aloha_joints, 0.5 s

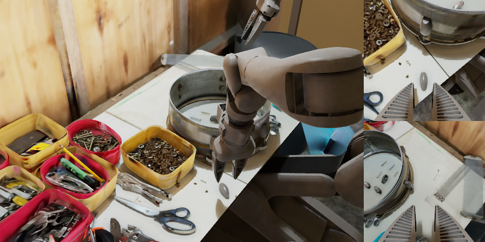R joints 47 -69 -130 -109 91 -61 13, 535 -263 216, 30 26 -92, 64 -77 0, 41. L joints -61 76 165 -133 -95 57 9, 350 267 72, 13 -13 -98, -70 -71 1, 40. Camera 49 1015 881, 40 -68 -61, -86 -51 0
[-1.072, 1.333, 2.876, -2.320, -1.659, 0.993, 0.162, 0.34, 0.825, -1.212, -2.270, -1.900, 1.590, -1.066, 0.224, 0.34]

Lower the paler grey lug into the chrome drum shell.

[-1.007, 1.348, 2.851, -2.311, -1.606, 0.979, 0.148, 0.35, 0.825, -1.212, -2.270, -1.900, 1.590, -1.066, 0.224, 0.35]
